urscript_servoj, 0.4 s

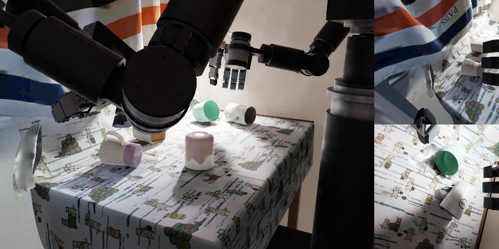R joints 122 -96 -106 -64 101 -104 -92, 449 -317 179, 9 31 -95, 27 91 32, 114, tips -112 -40 144, -161 -173 131, -136 -196 131, -109 -214 123. L joints -84 -44 -144 93 -98 -135 -28, 429 440 227, 93 3 -36, 4 -100 2, 114, tips -112 41 144, -161 174 130, -136 197 130, -109 215 121. Camera -87 921 377, 47 -84 -26, -87 -49 0
servoj([2.1275, -1.6756, -1.8518, -1.1151, 1.7677, -1.8220, -1.6027]) # right
rq_move(0) # right
set_thumb([-0.112, -0.040, 0.144]) # right
set_index([-0.161, -0.173, 0.131]) # right
set_middle([-0.136, -0.196, 0.131]) # right
set_ring([-0.109, -0.214, 0.123]) # right
servoj([-1.4696, -0.7672, -2.5061, 1.6187, -1.7022, -2.3502, -0.4905]) # left
rq_move(0) # left
set_thumb([-0.112, 0.041, 0.144]) # left
set_index([-0.161, 0.174, 0.130]) # left
set_middle([-0.136, 0.197, 0.130]) # left
set_ring([-0.109, 0.215, 0.121]) # left

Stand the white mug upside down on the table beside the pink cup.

servoj([2.1063, -1.6708, -1.8205, -1.1166, 1.7600, -1.8336, -1.5862]) # right
set_middle([-0.136, -0.195, 0.131]) # right
set_middle([-0.136, 0.196, 0.130]) # left
set_ring([-0.109, 0.215, 0.122]) # left
